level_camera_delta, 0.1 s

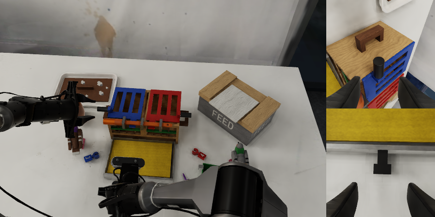R -82 759 324, 3 89 46, 100 1 -7, 54. L -227 669 550, 54 64 55, 7 -68 73, 42. Camera 821, 0 77 64, 100 0 0

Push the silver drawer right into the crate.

R499498504502501499501 L500500500500500500499
